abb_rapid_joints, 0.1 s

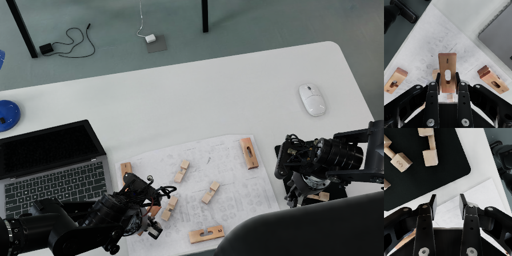R joints 76 -35 -30 89 -100 33 5, 303 -227 60, 5 9 -99, -88 47 0, 38. L joints -68 28 19 -99 79 -27 27, 295 155 70, 19 -18 -97, 71 70 1, 28. Camera 85 72 964, 44 -7 -90, -16 -99 0
T_ROB_R: MoveAbsJ [76.0,-35.1,-30.3,89.2,-100.0,33.0,5.4], vmax, fine, tool0;
T_ROB_R: g_MoveTo 37.5;
T_ROB_L: MoveAbsJ [-67.7,28.4,18.7,-98.7,78.7,-27.1,27.4], vmax, fine, tool0;
T_ROB_L: g_MoveTo 28.0;

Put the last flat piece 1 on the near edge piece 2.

T_ROB_R: MoveAbsJ [77.0,-40.7,-37.1,86.5,-110.5,28.0,15.1], vmax, fine, tool0;
T_ROB_R: g_MoveTo 37.2;
T_ROB_L: MoveAbsJ [-71.2,17.3,20.0,-97.6,85.2,-32.1,22.9], vmax, fine, tool0;
T_ROB_L: g_MoveTo 15.0;
